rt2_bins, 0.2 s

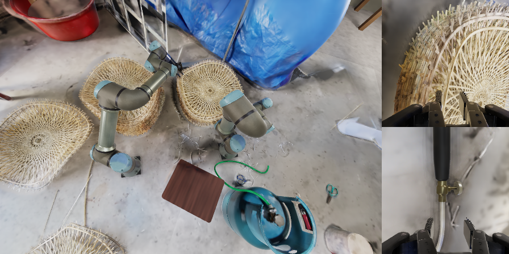R 288 -583 64, 24 14 -96, 62 74 26, 46. L 665 -93 207, -15 -60 -78, 17 -79 58, 28. Camera -199 73 1164, 36 -15 -92, -19 -98 9

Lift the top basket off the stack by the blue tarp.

0 128 128 127 128 128 128 122 128 130 126 128 128 128 174
